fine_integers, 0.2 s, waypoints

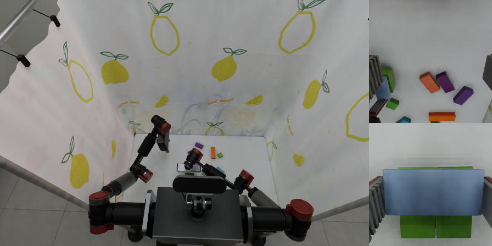R 348 40 54, 27 0 -96, -1 -100 0, 57. L 461 178 174, 0 -12 -99, 100 2 0, 70. Camera -142 24 1337, 56 4 -83, 4 -100 -2
34799,3975,5446,31102,-113,4260,5694,46092,17786,17429,21391,21729,-1312,7000

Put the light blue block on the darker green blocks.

34757,3972,5164,31173,-93,4194,5296,46076,17765,17397,21475,21723,-1361,7000
